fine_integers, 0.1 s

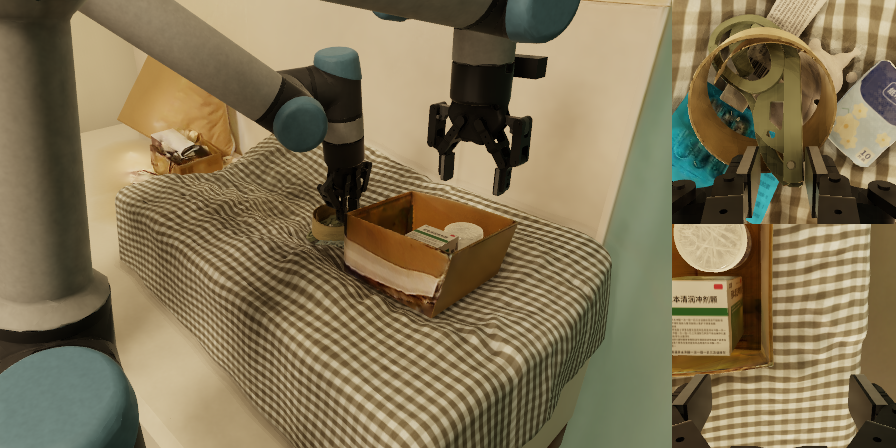R 546 -234 401, -3 -7 -100, 1 -100 7, 74. L 602 61 222, 10 0 -100, 99 10 10, 26. Camera -44 -591 699, 60 64 -48, 73 -69 0
54568,-23407,40093,30727,105,-514,7424,60226,6111,22219,20618,22692,984,2569

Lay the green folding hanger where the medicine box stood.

54570,-23384,40095,30726,103,-513,7428,60244,6102,22252,20610,22681,987,32
